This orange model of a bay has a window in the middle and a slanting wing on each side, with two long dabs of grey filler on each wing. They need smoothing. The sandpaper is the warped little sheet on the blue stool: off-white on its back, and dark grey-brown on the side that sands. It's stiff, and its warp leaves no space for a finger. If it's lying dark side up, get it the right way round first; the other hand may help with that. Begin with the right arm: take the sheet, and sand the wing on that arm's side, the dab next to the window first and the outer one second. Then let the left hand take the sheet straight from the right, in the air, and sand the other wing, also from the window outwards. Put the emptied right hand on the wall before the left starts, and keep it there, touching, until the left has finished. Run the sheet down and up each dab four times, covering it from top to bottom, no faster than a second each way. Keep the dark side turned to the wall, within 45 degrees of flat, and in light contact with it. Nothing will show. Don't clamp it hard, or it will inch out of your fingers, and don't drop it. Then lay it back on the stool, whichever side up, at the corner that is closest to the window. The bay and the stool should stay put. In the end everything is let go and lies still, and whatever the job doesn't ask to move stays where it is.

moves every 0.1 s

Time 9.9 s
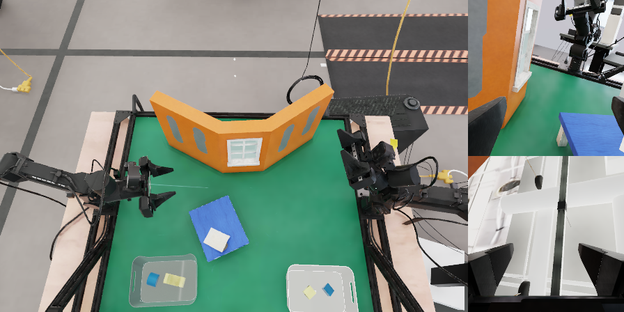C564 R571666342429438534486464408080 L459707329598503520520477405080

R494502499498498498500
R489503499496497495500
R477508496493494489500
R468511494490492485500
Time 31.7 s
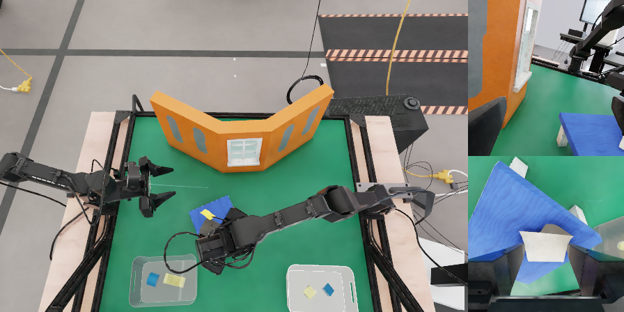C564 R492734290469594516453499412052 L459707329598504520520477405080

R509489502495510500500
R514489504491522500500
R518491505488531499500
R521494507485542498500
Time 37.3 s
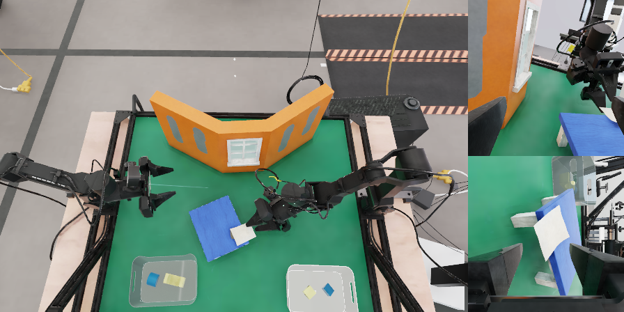C564 R517734299418544465452412502058 L459707329598503520520477405080

R504498499509493517500
R504497500508495514500
R504496500507496512500
R503498500504497508495
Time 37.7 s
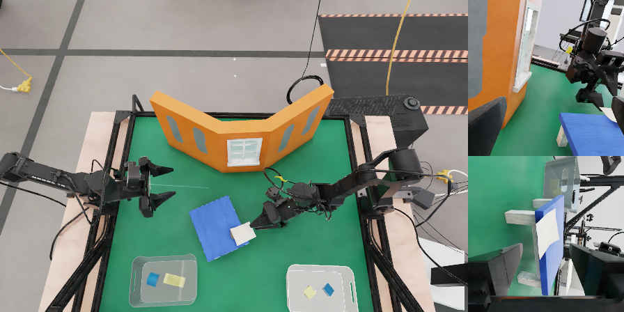C564 R518733299413533462468406491058 L459707329598503520520477405080

R502499499503498505495
hold
hold
hold
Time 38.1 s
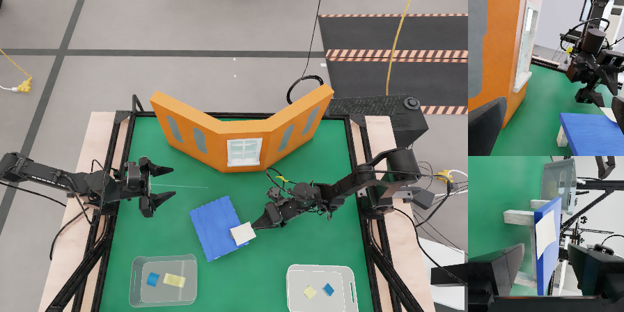C564 R519732298413530462473404488053 L459707329598503520520477405080

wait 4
R498500500
R496500498
R492499497
R490499496
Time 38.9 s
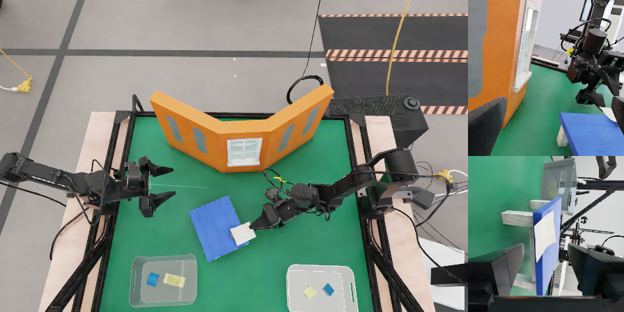C564 R517732298413530462473405488053 L459707329598504520520477405080

R489499496
R489500495500499500500
R491499496
R493500498
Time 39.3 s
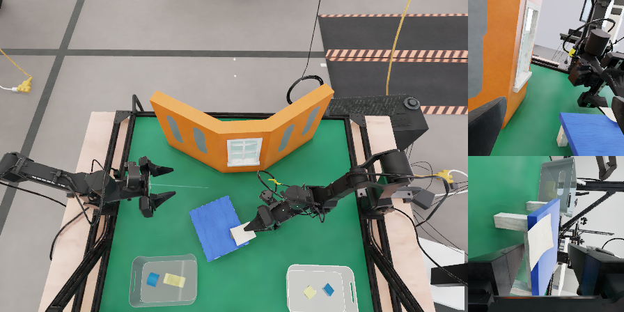C564 R513732296413530461473405487053 L459707329598504520520477405080

R496500499
hold
R500500500499500500495
R500499500499500500495
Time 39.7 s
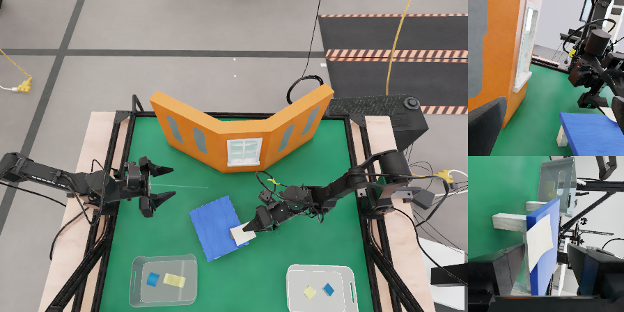C564 R512732296413530461473404487050 L459707329598504520520477405080

R500500500500500500490
R500500501500500500490
R500500500500500500490
R501500500500500500490
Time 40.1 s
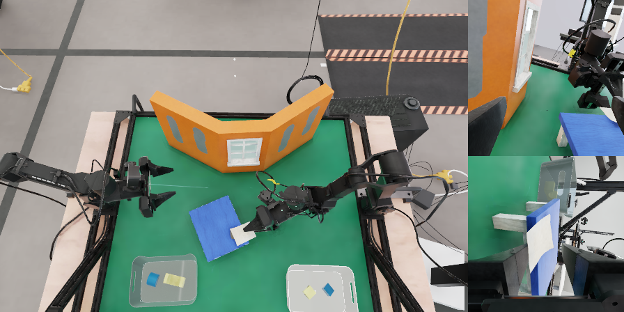C564 R512732296413530461473405488037 L459707329598503520520477405080

R500499500500500500490
R500500500500500500490
R499499500500500500490
R500500500500500500490
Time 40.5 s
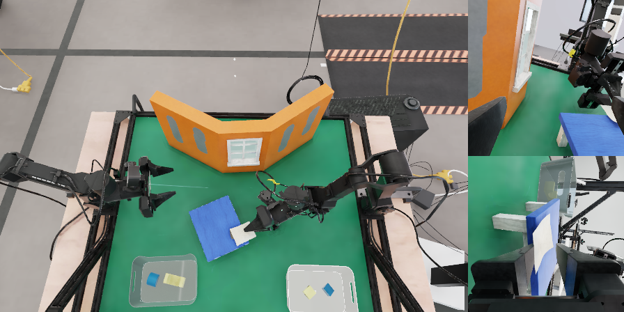C564 R512732296413530461473405488023 L459707329598503520520477405080

R500500500500500500490
R500500500500500500490
R501501500500500500492
R500500500500500500493
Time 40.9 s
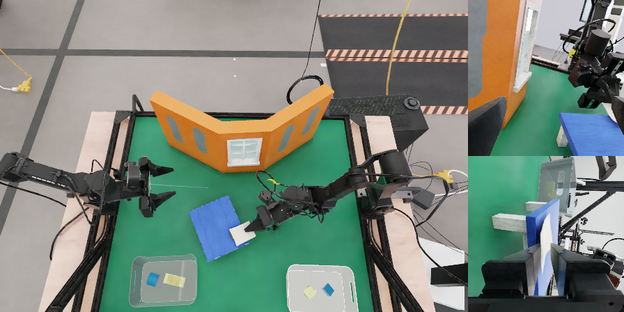C564 R513732296413530461473404488009 L459707329598503520520477405080

R500500500500500500495
R499499499500500500495
R500500500500500500495
hold
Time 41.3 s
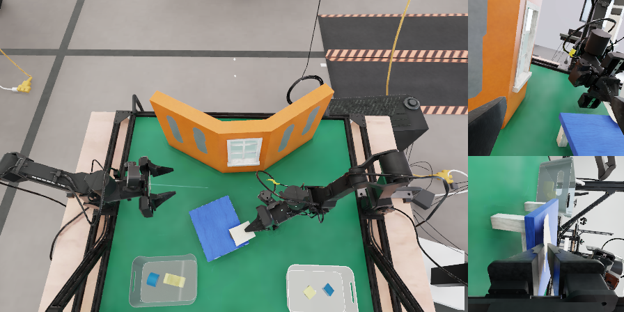C564 R512732296413529461473404488003 L459707329598503520520477405080

hold
hold
R500501500500500500505
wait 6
R500494500
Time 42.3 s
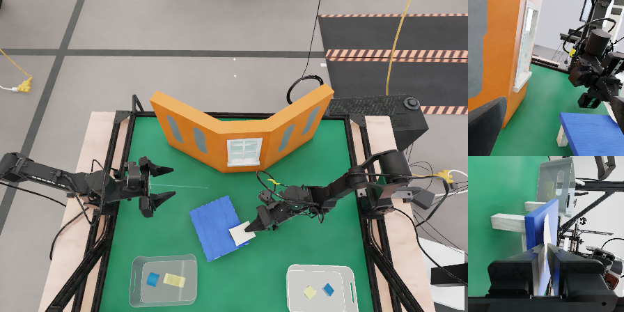C564 R512732296413529461473404488003 L459707329598504520520477405080

R499487500
R500479499
R500472500
R501472502502500500500
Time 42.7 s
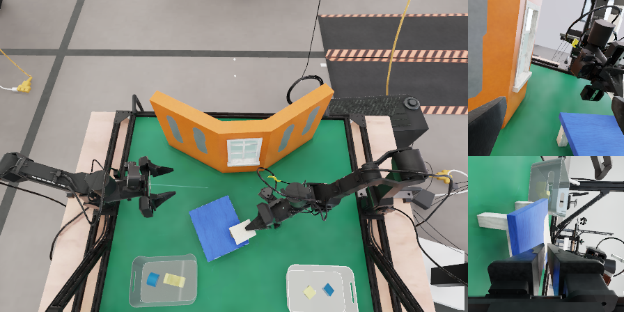C564 R513726296413530461473405488003 L459707329598504520520477405080

R501473505505501500500
R503474512514502501500
R504473517521503503500
R508474526530503503500
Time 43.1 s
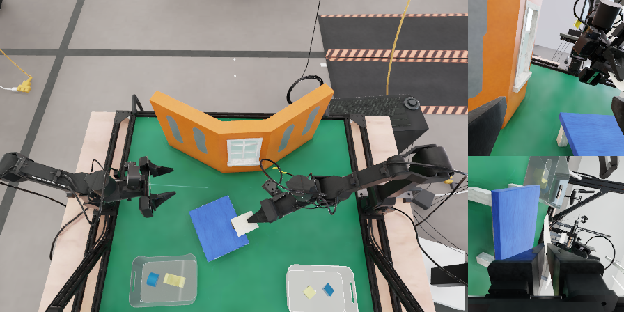C564 R514716300412535468473408472003 L459707329598504520520477405080

R511475530535502502500
R516478534540501499500
R520479536543499497500
R524485537544497492500
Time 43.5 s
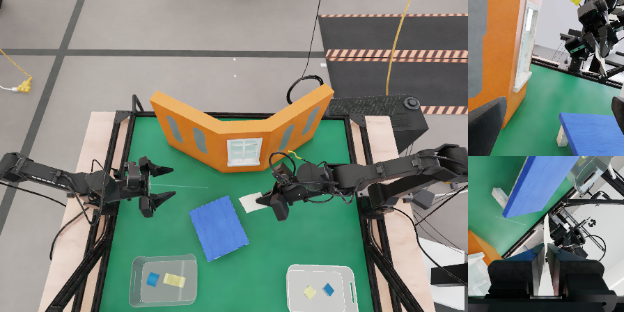C564 R521706315414550493472442424003 L459707329598504520520477405080

R526489538544496489500
R527493535542493484500
R526498533540491480500
R529491535541488476500
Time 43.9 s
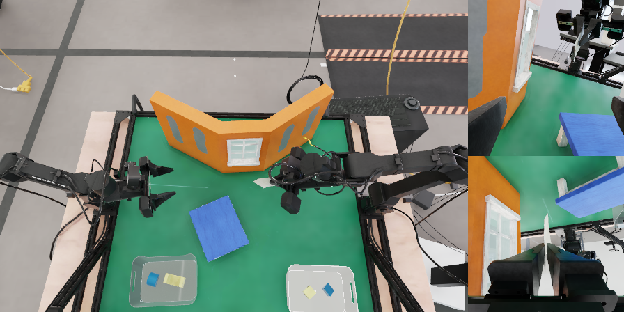C564 R532704329428567517477500403003 L459707329598504520520477405080

R531482538543486475500
R535472539542483472500
R537467537540481470500
R537463534535482471500
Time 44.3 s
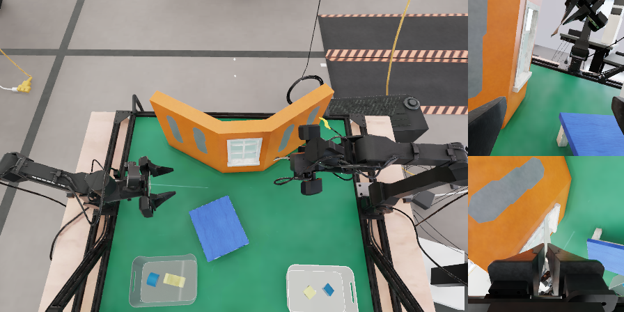C564 R546693344449575542513555418003 L459707329598504520520477405080

R536465531530483472500
R526472525521488479500
R518479520514492485500
R504489516507496493500
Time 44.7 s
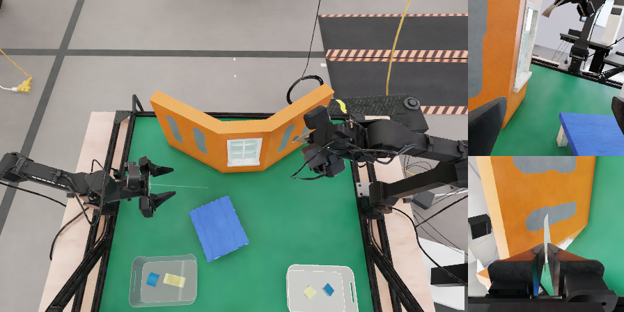C564 R555683353461574554540567438003 L459707329598504520520477405080

R495495515503498498500
R491498513
R491499510
R495500505
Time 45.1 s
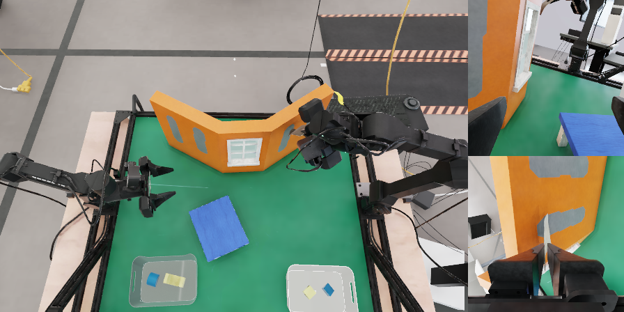C564 R553682358462574556543567440003 L459707329598504520520477405080

R498499502
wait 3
R499499501
R498499502
R499499502
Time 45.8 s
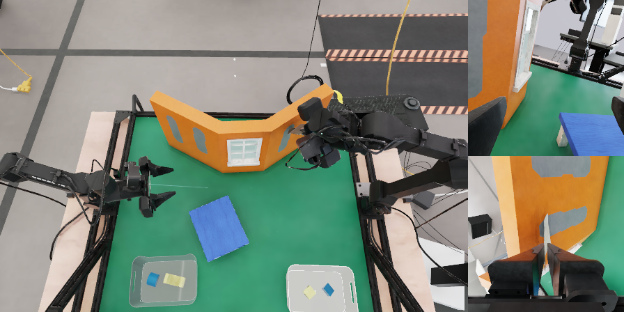C564 R552682359461574556542568440003 L459707329598504520520477405080

R498500502
R498499503
R498500503
R498500502
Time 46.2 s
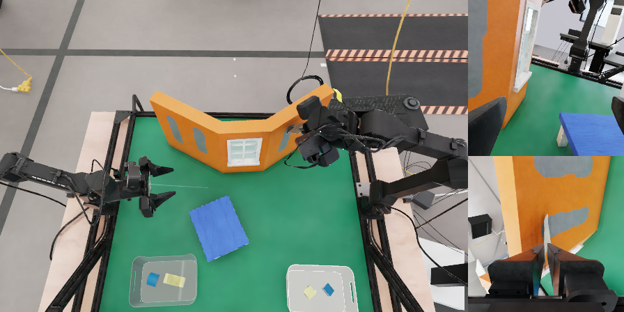C564 R552682360461574556542568440003 L459707329598504520520477405080

R497500503
R497500502
R498500502
R498500503
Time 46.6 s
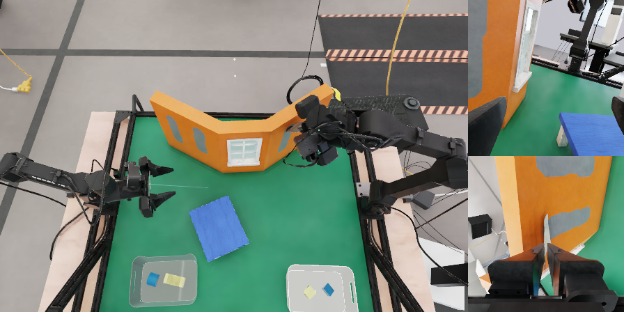C564 R551682361461574555542568440003 L459707329598504520520477405080

R498499503
R498501502
R500500500
R500500500
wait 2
R499497502
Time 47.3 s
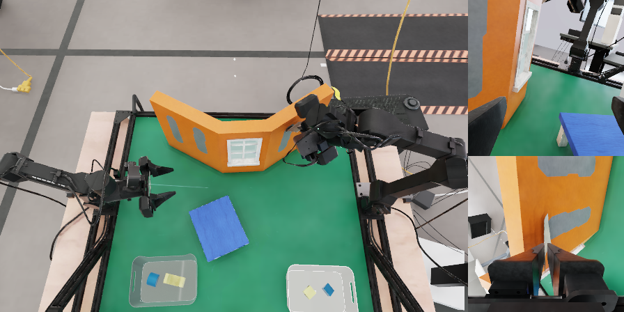C564 R551682361462574555543567440003 L459707329598504520520477405080

R498493502
R499491502
R499489502
R499492503
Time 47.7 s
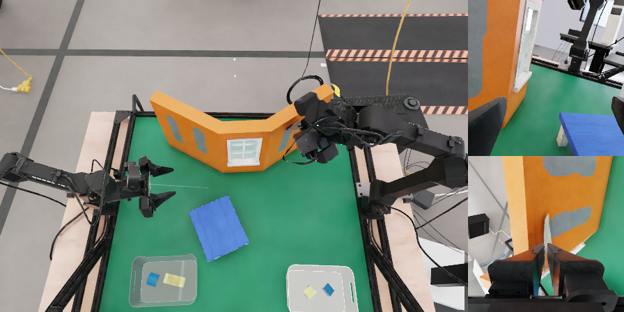C564 R550680361462575554544566439003 L459707329598504520520477405080

R499495502
R499497501
R500497502
R500498501
R499498501
R500498502
R499498502
R499503501500501500500
